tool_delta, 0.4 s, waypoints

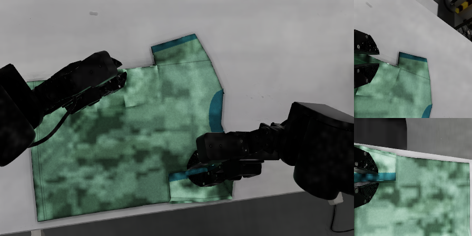R 40 1125 196, -57 82 -8, -14 0 99, 12. L -124 1085 393, 47 73 49, 48 26 -84, 15. Camera 1161, 0 96 26, 100 0 0

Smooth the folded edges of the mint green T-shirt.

R500500500500500500488 L519538454513506510485
